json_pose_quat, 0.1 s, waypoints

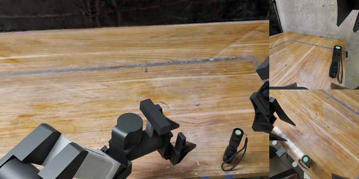R 325 -347 193, 51 42 -76, 68 -73 5, 73. L 366 -171 87, 39 -91 -9, -92 -40 2, 74. Camera -118 0 769, 70 -6 -71, -9 -100 -1
{"right": {"position": [0.325, -0.347, 0.193], "rotation": [0.105, -0.869, -0.350, -0.333], "gripper": 0.073}, "left": {"position": [0.366, -0.171, 0.087], "rotation": [0.375, 0.621, -0.401, 0.559], "gripper": 0.074}}

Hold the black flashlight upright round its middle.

{"right": {"position": [0.318, -0.342, 0.179], "rotation": [0.149, -0.855, -0.388, -0.309]}, "left": {"position": [0.353, -0.197, 0.066], "rotation": [0.431, 0.576, -0.453, 0.526]}}
